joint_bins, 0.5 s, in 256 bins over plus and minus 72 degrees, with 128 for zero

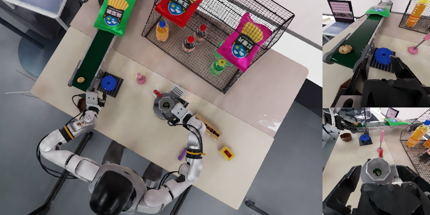R joints -65 -39 36 28 30 22 65, 379 -24 150, 16 83 -54, 98 -18 2, 81. L joints 9 77 -7 -28 -88 5 47, 296 304 101, 82 32 -47, 36 -93 0, 46. Camera 263 -42 1268, 8 4 -100, 47 -88 0

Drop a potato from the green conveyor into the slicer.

128 128 128 127 128 128 128 255 144 130 144 141 117 122 130 158
